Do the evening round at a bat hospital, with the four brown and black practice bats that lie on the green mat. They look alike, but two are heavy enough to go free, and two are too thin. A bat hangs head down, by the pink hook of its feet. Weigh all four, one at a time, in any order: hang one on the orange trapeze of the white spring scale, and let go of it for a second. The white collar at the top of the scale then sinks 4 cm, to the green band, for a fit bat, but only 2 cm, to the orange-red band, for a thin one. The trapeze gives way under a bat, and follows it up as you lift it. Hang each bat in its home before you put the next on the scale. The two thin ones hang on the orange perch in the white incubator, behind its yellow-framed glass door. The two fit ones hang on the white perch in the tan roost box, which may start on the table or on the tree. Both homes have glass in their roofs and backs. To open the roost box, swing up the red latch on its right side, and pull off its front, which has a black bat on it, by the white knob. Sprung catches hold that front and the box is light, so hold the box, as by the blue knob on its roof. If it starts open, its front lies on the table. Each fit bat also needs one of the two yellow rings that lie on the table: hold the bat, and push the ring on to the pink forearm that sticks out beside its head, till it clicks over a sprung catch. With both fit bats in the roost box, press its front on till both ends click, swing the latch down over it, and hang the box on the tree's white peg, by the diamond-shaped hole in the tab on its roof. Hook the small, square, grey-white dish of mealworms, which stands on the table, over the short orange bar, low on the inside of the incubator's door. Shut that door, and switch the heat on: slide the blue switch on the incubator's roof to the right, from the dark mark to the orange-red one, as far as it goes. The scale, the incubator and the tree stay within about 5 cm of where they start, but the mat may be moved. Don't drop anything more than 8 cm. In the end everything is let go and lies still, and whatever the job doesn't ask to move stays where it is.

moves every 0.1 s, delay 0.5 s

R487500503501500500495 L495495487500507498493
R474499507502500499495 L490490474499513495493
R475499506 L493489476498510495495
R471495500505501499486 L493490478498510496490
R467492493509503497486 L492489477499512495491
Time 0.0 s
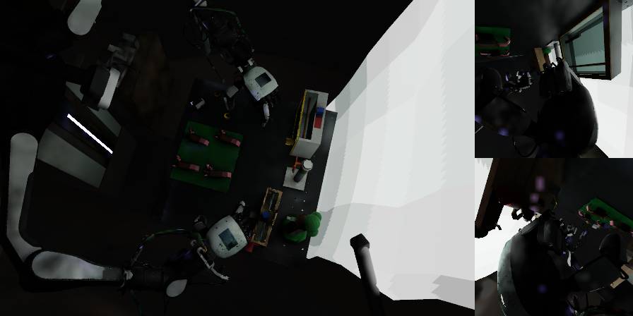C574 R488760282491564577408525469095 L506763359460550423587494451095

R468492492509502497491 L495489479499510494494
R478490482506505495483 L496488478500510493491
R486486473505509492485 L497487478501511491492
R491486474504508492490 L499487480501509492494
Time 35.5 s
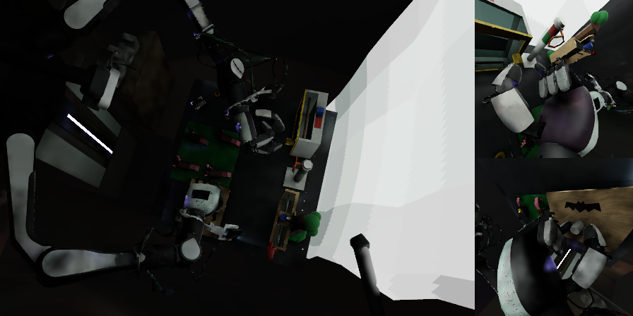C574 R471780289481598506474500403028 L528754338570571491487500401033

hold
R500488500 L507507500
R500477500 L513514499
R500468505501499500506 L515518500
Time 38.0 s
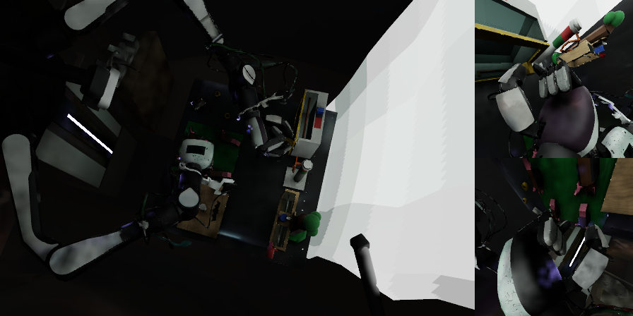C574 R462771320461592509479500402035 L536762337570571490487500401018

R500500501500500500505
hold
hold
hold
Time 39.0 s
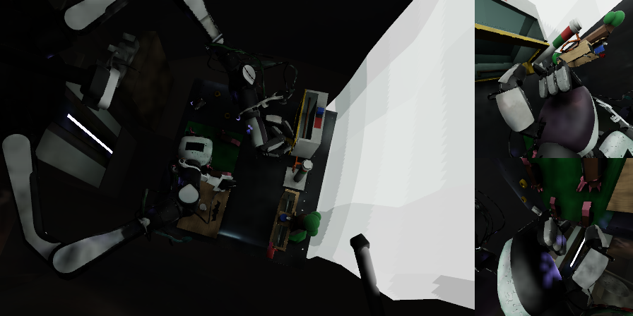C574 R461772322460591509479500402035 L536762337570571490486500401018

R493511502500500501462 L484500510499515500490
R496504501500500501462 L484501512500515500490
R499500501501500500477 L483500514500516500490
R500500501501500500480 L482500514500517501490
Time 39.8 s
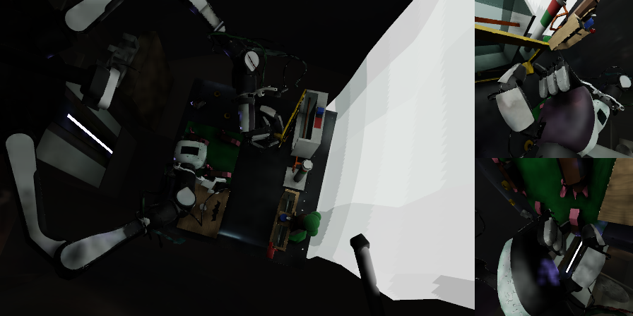C574 R456783323460591508479500402023 L527762342565570471459501409018

L499500501500501501519
L499498499499500500512
L499498498499500500508
L498498498499501501506
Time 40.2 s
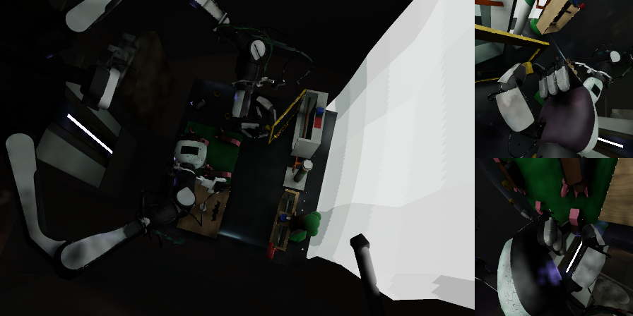C574 R456783323460591508479500402023 L521762347558570458440501420018

L498497498498501501505
L498497498498501501505
L498498498499501501505
L498498498
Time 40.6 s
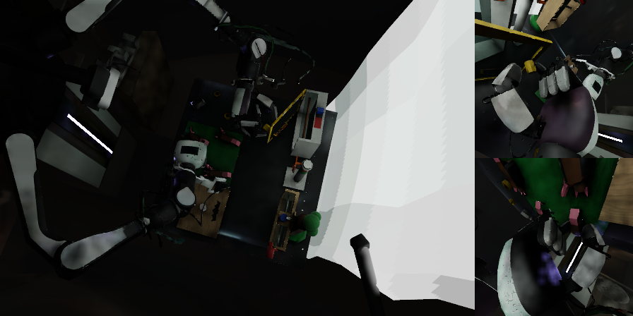C574 R456783323460591508479500402023 L521763348557571459440502420033

L499497498
L493490503
L487482507
L482474504502500505500
L481467499506499509500
L487460497507496509500
L492457497508493508500
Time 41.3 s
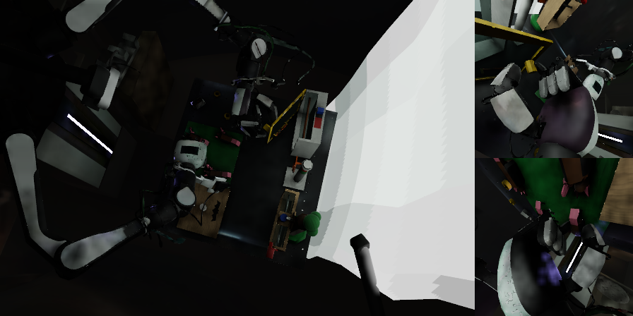C574 R456783323460591508479500402023 L521763348557571459440502420035

L500460499507490507500
L505463499506488505500
L509472497505486505500
L512478493504486504500
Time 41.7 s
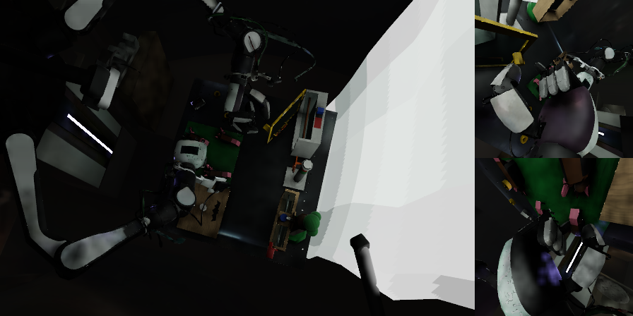C574 R456783323460591508479500402023 L514757350549581467441503420035

L514484490503486505507
L514486486501486505507
L514489488499485505511
L515492493498484504510
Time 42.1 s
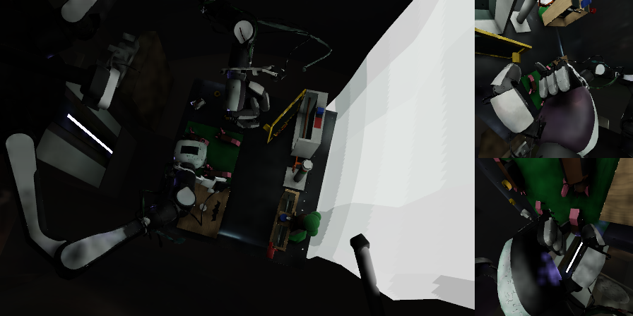C574 R456783323460591508479500402023 L515745351542590488455509411035

L513496498496485504510
L510498502496488503508
L507500504497490503507
L504500503498495502506
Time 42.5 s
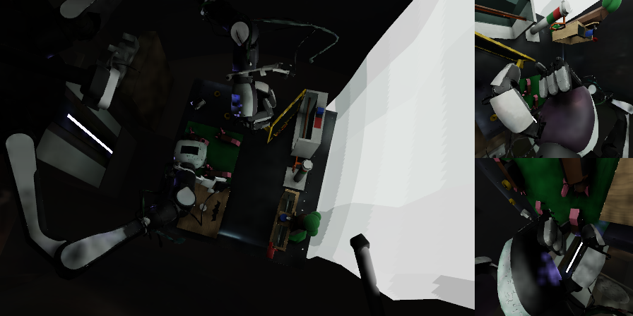C574 R456783323460591508479500402023 L521741350535594502477511403037

L502501502498496502505
L502502504498494502505
L503502505497493502500
L503502506497493502500
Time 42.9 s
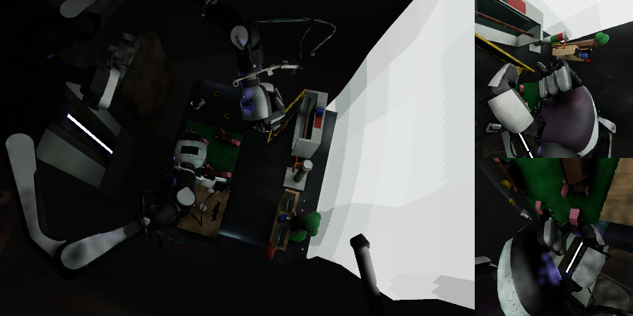C574 R456783323460591508479500402023 L526739350530595504497505400043

L501502504498494503500
L500501502499498502500
hold
L497501500
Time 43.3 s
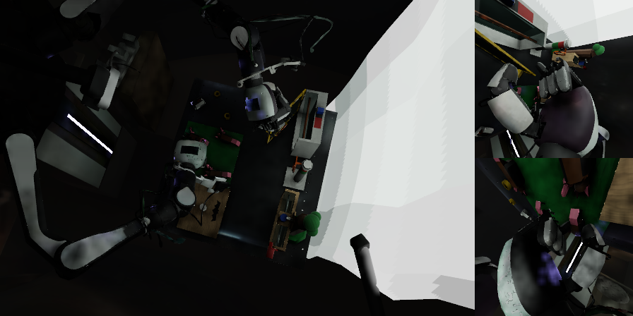C574 R456783323460591508479500402023 L528739351528596504506502400044

L497501499
L498501500
L498501500
L497501499
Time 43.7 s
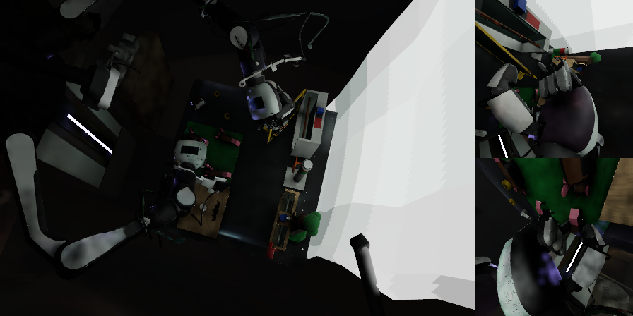C574 R456783323460591508479500402023 L530739352526596503513500401045

L497501499
L497501499
L497501499
L497501499
L498501500
